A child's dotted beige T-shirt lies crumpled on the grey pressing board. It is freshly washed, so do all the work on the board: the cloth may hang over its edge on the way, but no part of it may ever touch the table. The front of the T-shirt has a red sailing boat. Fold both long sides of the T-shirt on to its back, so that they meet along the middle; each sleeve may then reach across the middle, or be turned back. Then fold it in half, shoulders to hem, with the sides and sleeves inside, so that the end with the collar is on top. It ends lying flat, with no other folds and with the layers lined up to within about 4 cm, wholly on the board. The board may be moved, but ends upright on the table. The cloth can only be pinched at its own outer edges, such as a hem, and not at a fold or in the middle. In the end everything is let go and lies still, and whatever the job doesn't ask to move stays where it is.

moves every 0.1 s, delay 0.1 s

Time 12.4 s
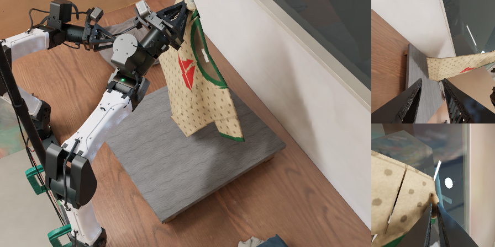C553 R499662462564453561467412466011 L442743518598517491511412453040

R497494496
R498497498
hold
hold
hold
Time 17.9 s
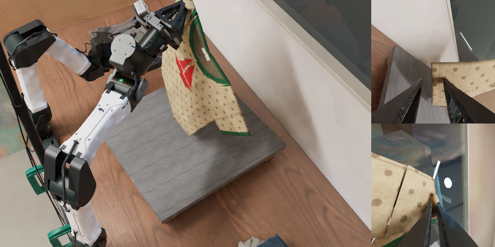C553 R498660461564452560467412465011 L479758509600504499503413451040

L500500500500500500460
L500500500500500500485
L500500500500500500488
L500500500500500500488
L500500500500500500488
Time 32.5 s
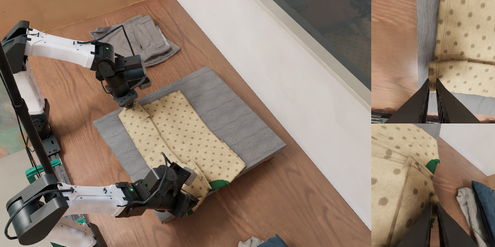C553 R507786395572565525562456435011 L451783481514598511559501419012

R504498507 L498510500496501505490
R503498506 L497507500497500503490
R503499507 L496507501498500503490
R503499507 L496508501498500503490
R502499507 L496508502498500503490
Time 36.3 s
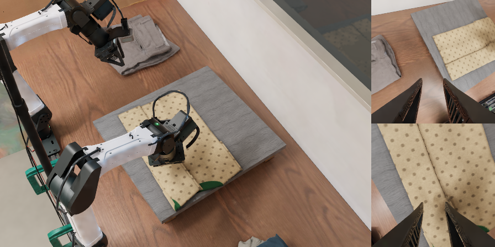C553 R483778433491592539597499524039 L447750506557582496505491400039

R491495550510468506500 L507473498508514487500
R499493532509479501500 L507478495505509491500
R506490520509488497500 L506480497504505493500
R511487511508494494500 L506481498503504494500
R513488508506497494500 L505481498503503494500
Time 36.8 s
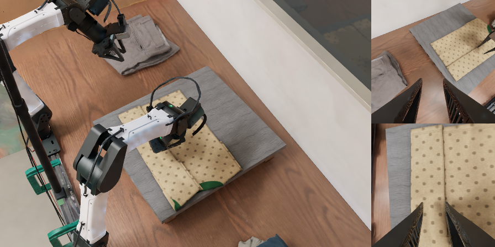C553 R477780444471587539587508548039 L448747506562578494495496400039

R513490506504498494500 L504484498502502495500
R514490506504499493500 L502491498501501497500
R512493504503499494500 L501495499
R508497502501500496500 L501498500
R507498501501500496500
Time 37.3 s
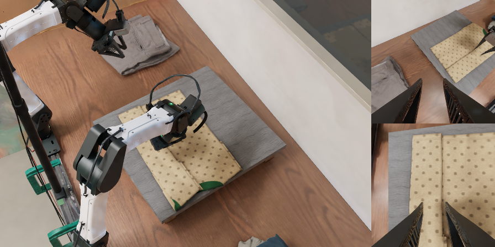C553 R478777445472587542586503551039 L449744506565575494492498400039

R506499500
R504500499
R503500498
R502499499
hold
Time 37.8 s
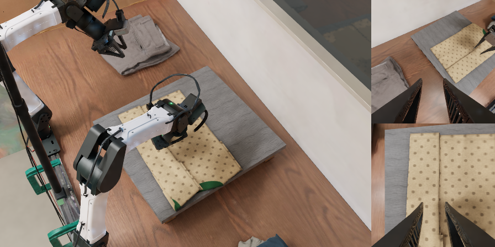C553 R480777446474587542586501550039 L449744506566575494492498400039

hold
hold
R500507503
R500515507
R497523507
R493531505496500504500
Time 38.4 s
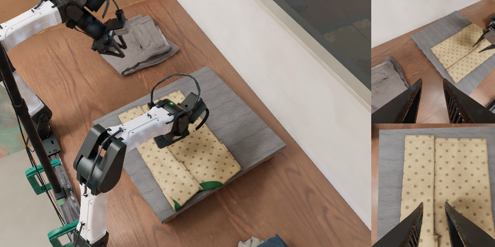C553 R483777449479586546586494550039 L449743506566575494492498400039

R490530499494501506500
R489524497494501506500
R488517496495501505500
R489515497495500504500
R489515496495500504500
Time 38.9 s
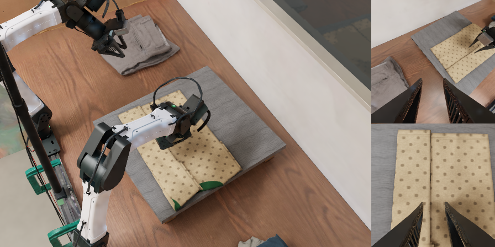C553 R483781450478586545587496550039 L449743506566575494492498400039

R489515496495500504500
R491513496496500504500
R494509497497500503500
R497504498
R498501499
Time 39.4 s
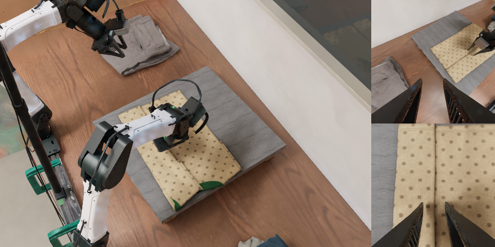C553 R481784449475587542587501550039 L449743506566575494492498400039

hold
hold
hold
hold
hold
R500500500501500500460
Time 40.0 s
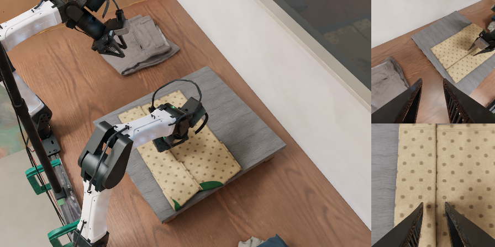C553 R480785449475587542587501550039 L449743506566575494492498400039

R500500500501500500460
R500499500501500500484
R501498502501500499489
R501498502501500499489
R501497502501500499489
R501497502
R501498501
R501498501
R500498501
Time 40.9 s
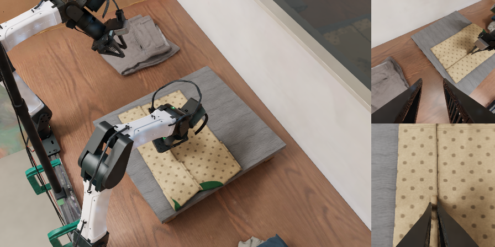C553 R480785448475587542587502550011 L449743506566575494493498400039

R500498500
R500498500
R500498500
R500498500
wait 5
R499484499505500492490
R497470498510500483490
R489457493514500476490
R483453488515501472490
R476464481513502472490
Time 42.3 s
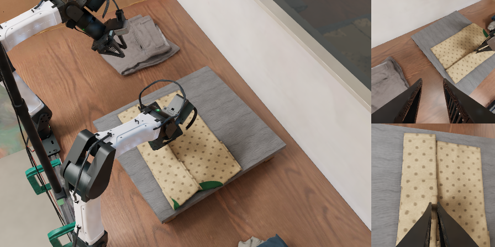C553 R476773448494582557583472549011 L449743506566575494493498400039

R472474476512503473490
R470489472511504474490
R469497471511505474490
R470509471510506475490
R473516471509508475490
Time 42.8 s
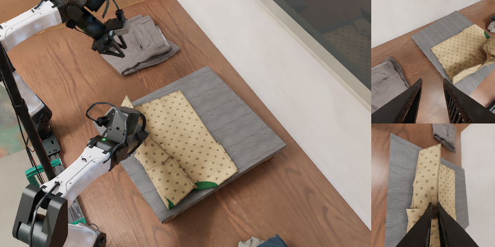C553 R458764440519562576563433539011 L449743506566575494493498400039

R479527472508509476490
R485532474508511477490
R494537477507512479490
R500539479505512480490
R509534482499512486490
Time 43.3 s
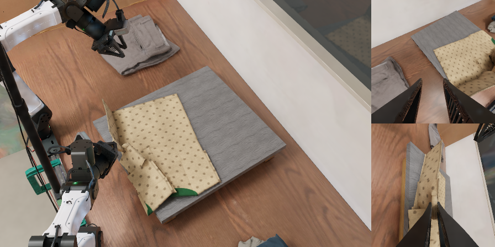C553 R444772434532536588542412521011 L449743506566575494493498400039

R514525485494510490490
R515517489493508494490
R510515492493505496490
R507513494494504497490
R506512495494503497490
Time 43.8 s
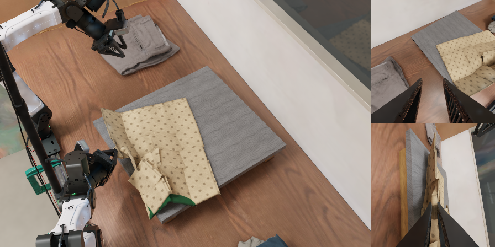C553 R446775431541534585538409519011 L449743506566575494493498400039

R505510496495503498490
R503506497497501498490
R501502499
hold
R500498501
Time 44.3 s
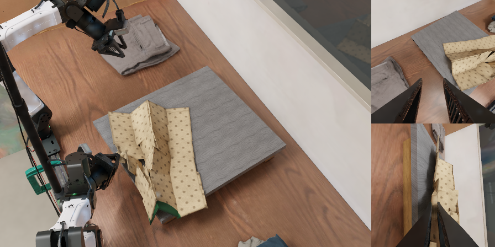C553 R447778429543538582536410523011 L449743506566575494493498400039

R500497501
R500497501
R499498501
R499498501
R500499501
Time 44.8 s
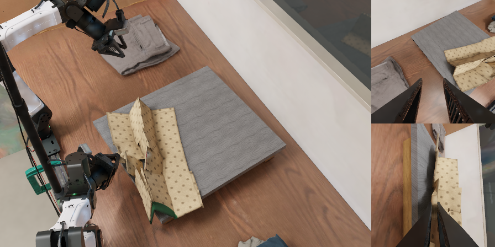C553 R447778429543538582536409523011 L449743506566575494493498400039

hold
R499498501
R499498501
R499499501
hold
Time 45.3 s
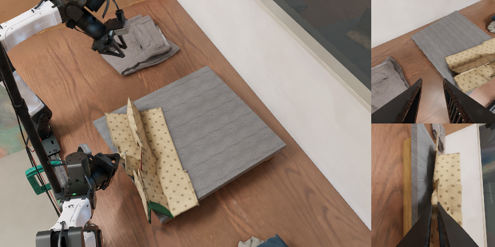C553 R447778429543538582536409523011 L449743506566575494493498400039

hold
hold
hold
hold
hold
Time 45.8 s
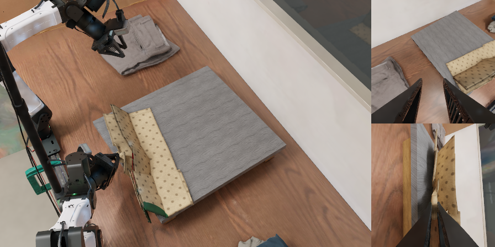C553 R447778430543537582536409522011 L449743506566575494493498400039

hold
hold
hold
hold
hold
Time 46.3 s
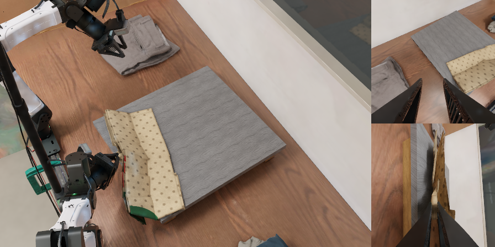C553 R447778430543537582536409522011 L449743506566575494493498400039

hold
hold
hold
hold
hold
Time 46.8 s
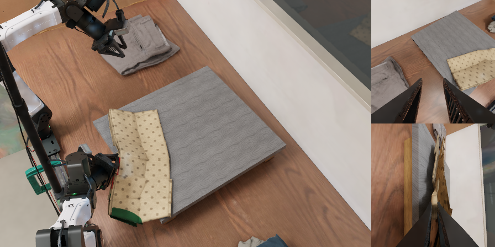C553 R447779430543538582536410523011 L449743506566575494493498400039

hold
hold
hold
hold
hold
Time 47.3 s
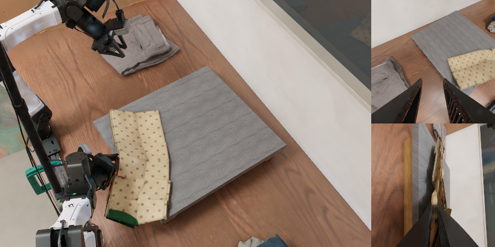C553 R447779430543538582536410523011 L449743506566575494493498400039

hold
hold
hold
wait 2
L507507486502508501500
L514515473503515502500
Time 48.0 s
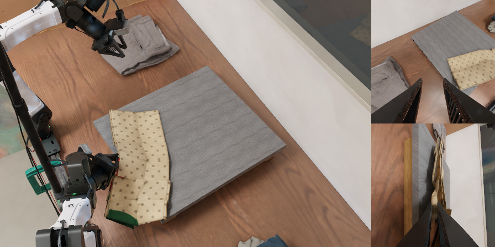C553 R447779430543538582536410523011 L450743506566575494492499400039

L521526457505525504500
L524537447505532506500
L525543442507535507500
L524544442508536506500
L523542442508537505500
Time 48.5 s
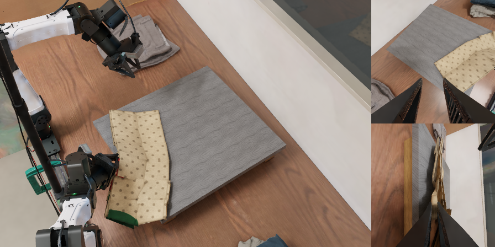C553 R447779430543538582536410523011 L462753485556579474454504412039

L522542443508537505500
L523541443508538504500
L526535444508539501500
L530529444508540498500
L530527444507540497500
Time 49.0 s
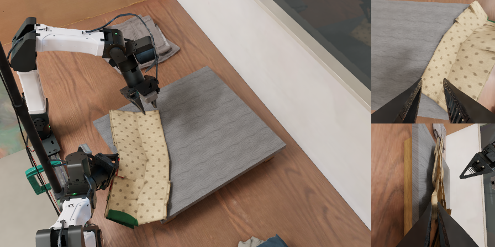C553 R447779430543538582536410523011 L473770460532585458416504445039

L524525452505535497500
L518523460504531498500
L509513477503520498500
L503504488501512497500
L498499495500506498500
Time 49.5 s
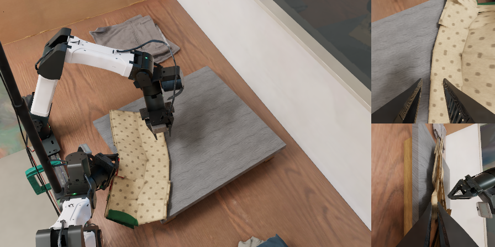C553 R447779430543538582536410523011 L481779446518587454403507476039

L499498497500504499500
L499498497500503499500
L498498497500503499500
L498499497
L498499497
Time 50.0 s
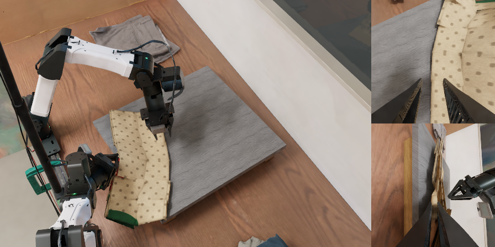C553 R447779430543538582536410523011 L481779446518587454403509479039

L498499498
hold
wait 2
L502507494499501500500
L504515490499502500500
L506522486499503501500
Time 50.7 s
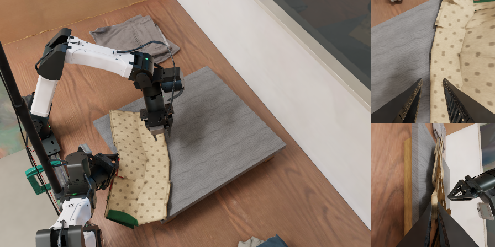C553 R447779430543538582536410523011 L482779444519586453402511481039

L505529486499503503500
L502525491499501503500
L500516496
L497509499
L496510500499499503500
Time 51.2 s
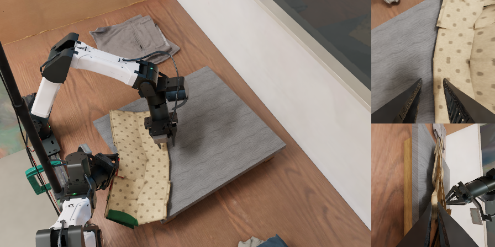C553 R447779430543538582536410523011 L484784441518586453402511484039

L496510500499499503500
L496508500
L497507500
L499505500
L500503500
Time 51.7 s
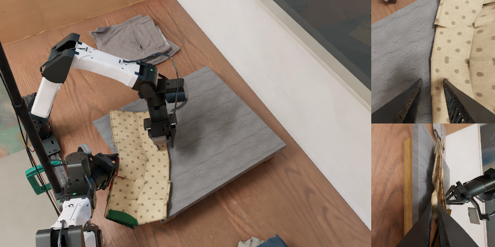C553 R447779430543538582536410523011 L483786441516586452402509484039

hold
hold
hold
hold
L500500501500500500460
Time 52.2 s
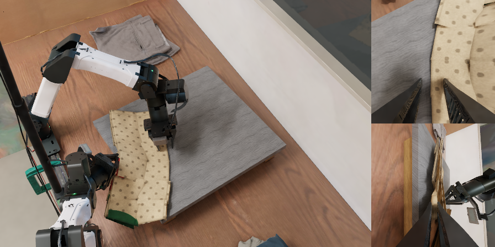C553 R447779430543538582536410523011 L483786441516586452402508483039

L500500501500500500460
L500500500500500500485
L500500500500501500489
L500500500500500500489
L500500500500500500488
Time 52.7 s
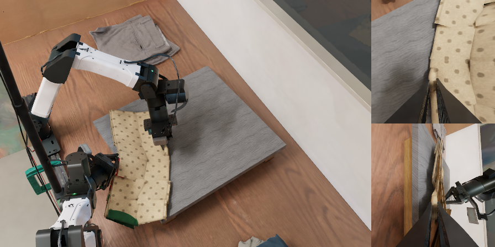C553 R447779430543538582536410523011 L483786441515586452402508483012

hold
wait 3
R501494501498500502490 L501489504501499492490
R502488502496501503490 L503480507501497486490
R501482503496500504490 L500469510501495481490
R502481503496501505490 L502461512502493479490
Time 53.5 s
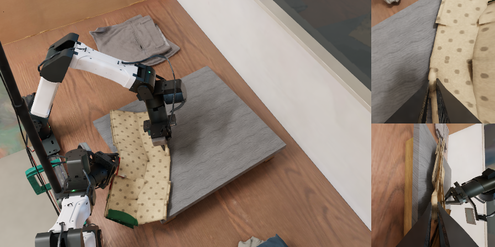C553 R447776430542543580537412528011 L484785441525584451403519483012

R504483504495500506490 L505457517502490478490
R505484505494500507490 L509459522503487480490
R506485506493499508490 L511464526504485482490
R506488507492499508490 L513466528504483482490
R506491508492498509490 L514467530505482483490
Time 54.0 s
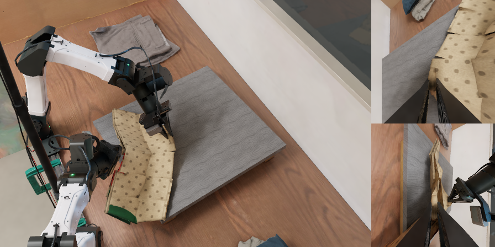C553 R450768431541553574545417534011 L488772445553573456415545473012

R505492508492498510490 L515467532505481483490
R505494508492497510490 L519472535506482484490
R505496508492497511490 L521477538507483486490
R505499507493497510490 L522483539507484488490
R504500506494496510490 L524486539507485489490
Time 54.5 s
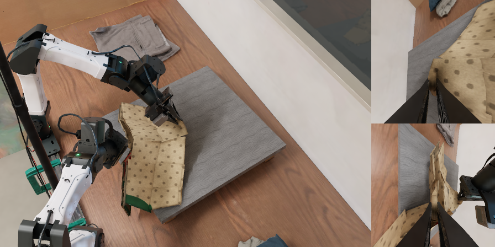C553 R455763434534564569555427541011 L496764454573561469432563463012

R503503505496496508490 L525496539506486494490
R502505504497495506490 L526505538506487499490
R501509502498495504490 L529505537505489500490
R501509502499495503490 L531496534505490499490
R500508501499496501490 L523490526504492498490
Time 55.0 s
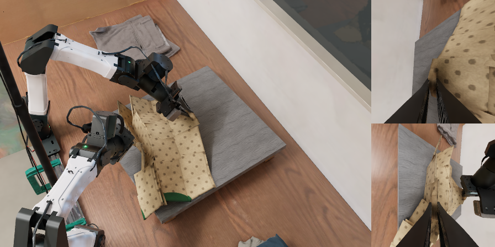C553 R456762436527566570560432542011 L505769464576562479436565459012

R499510499497497501490 L514488518504494497490
R499512498496497501490 L508486513504496497490
R500512498496498500490 L507486511503496497490
R500512498496498500490 L508486511503496497490
R500510498497499500490 L507486511503496497490
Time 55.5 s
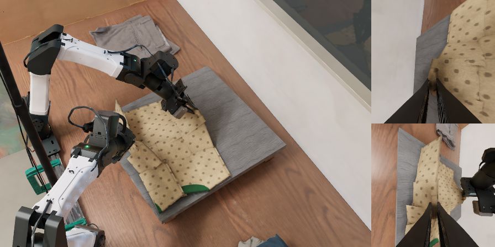C553 R456763437525567570559432543011 L507769466576562481437565458012

R500508497 L506489510503497497490
R500508497 L503494507502498498490
R499508497 L501497504
R499505498 L501497501
R500502499 L501497500
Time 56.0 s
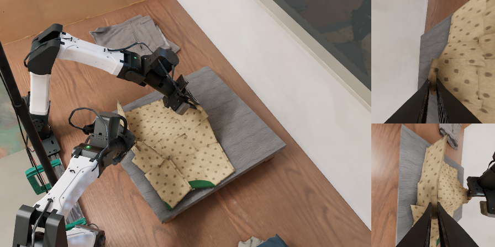C553 R456765436525568569559433545011 L508767469578561485439567457012

L501497499
L500498499
L500498499
hold
hold
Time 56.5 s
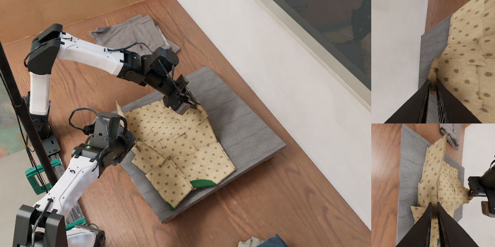C553 R456765436525568569559433545011 L509766469578561485439567458012

hold
hold
hold
hold
R503502501504500496490 L503508502498500507490
R505505503507499492490 L506517504495500514490
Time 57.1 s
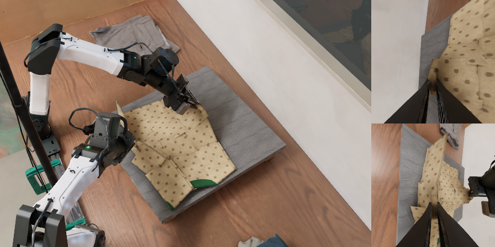C553 R456765437525567570559432544011 L508766469577562485438566458012

R507507500508499489490 L510525506493500518490
R508505499509499487490 L510533506492500520490
R507504498508500487490 L509533504489500520490
R507505498507500487490 L509529502487500519490
R506505498506501488490 L507527500485500519490
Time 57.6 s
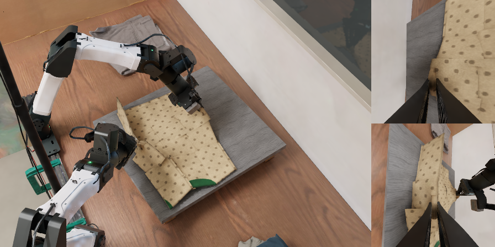C553 R459768438532551580548419533011 L512776473557580481423544453012

R505505498506501489490 L506526499484500518490
R505505498505501489490 L506526498484500518490
R503506498505500489490 L506527498484499517490
R501505498502500492490 L505520497488499511490
R500507498498500496490 L502513495491499506490
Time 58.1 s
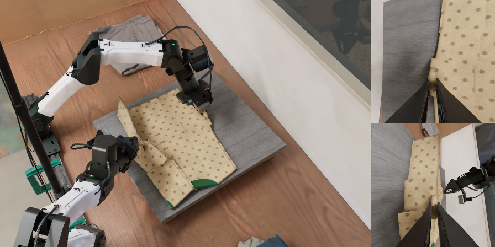C553 R461769438538537585537410523011 L514784474538587469417517448012

R499505499497500498490 L499506494494500503490
R499503499 L498504494495500503490
R499503499 L497507495495499503490
R499503500 L497509496496499503490
R499503500 L497510497496499504490
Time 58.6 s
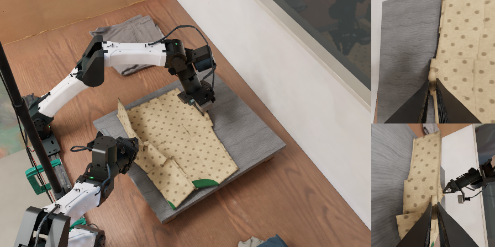C553 R461769438538537584536410523011 L515783473538586466416516447012

R500503499 L497510498497500503490
R500502499 L498508499498500503490
hold
hold
L501497501
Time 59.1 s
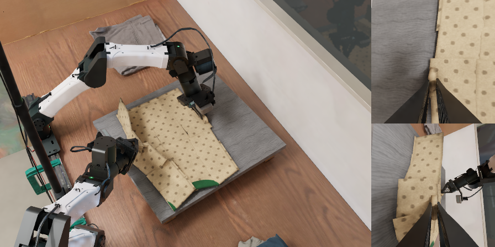C553 R461770438539538584536410524011 L514787473534586463416511447012

L501497501
L501498501
L501498501
hold
hold
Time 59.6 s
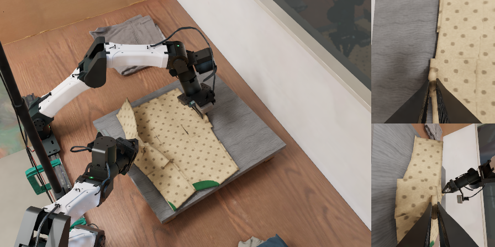C553 R461770438539539583536410525011 L514786473535586463416511447012

hold
hold
hold
R500499501501500500507
hold
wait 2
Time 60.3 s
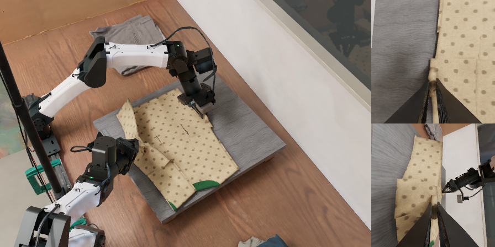C553 R461770438539538584536410525012 L514786473535586463416511447012

hold
hold
hold
hold
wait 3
R511500505497501505490
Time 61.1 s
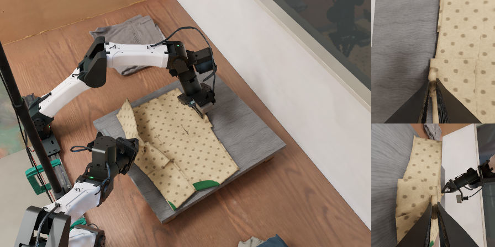C553 R461770438539538584535410524012 L514786473535586463416511447012

R522500511494502509490
R527499516491501517490
R524497519490499523490
R518494520491498526490
R515492520493499527490
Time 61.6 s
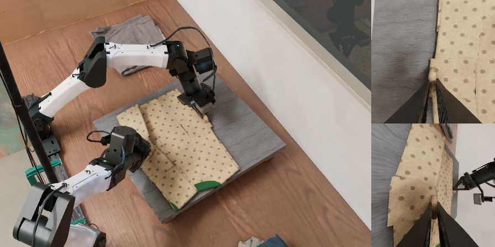C553 R470777440531564571555427541011 L514786473535586463416511447012

R513493519493499528490
R513494518493500528490
R512496517493500527490
R512498517493500527490
R511499516493500526490
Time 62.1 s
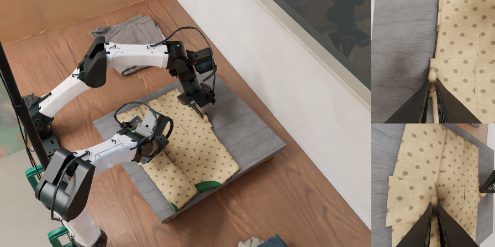C553 R474783443503585553578465552011 L514786473535586464416511447012

R511500515494501525490
R508494514499501516490
R507491511502501508490
R505490506503501503490
R506490505503501501490
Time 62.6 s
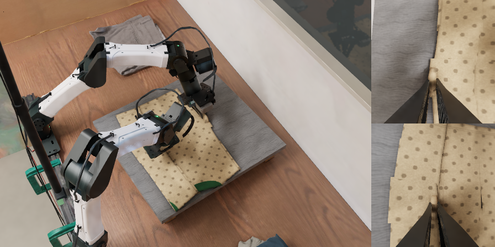C553 R476785445485588546583486554011 L514786473535586464416511447012

R506490505503501501490
R507490505503501501490
R506491505
R504495503
R501498501
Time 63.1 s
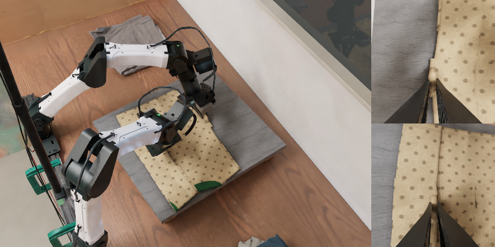C553 R477783447485586548584485553011 L514786473535586464416511447012

hold
R501499500500500500529
R501499500500500500529
R501500500500500500520
hold
